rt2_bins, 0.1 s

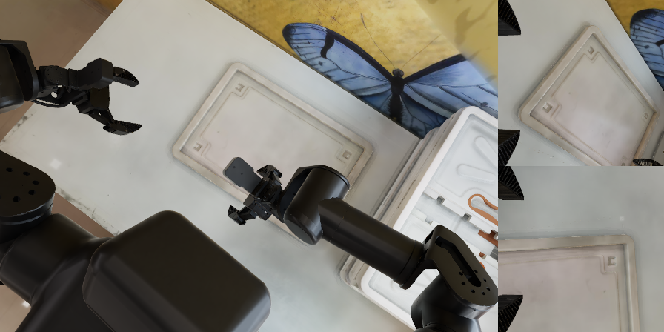R 253 51 139, 3 41 -91, 100 -8 0, 105. L 278 381 202, 39 -48 -79, -77 -64 1, 104. Camera 147 -29 1157, 16 10 -98, 55 -83 0

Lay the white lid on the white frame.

0 128 129 126 129 127 130 1 128 128 128 128 128 128 5
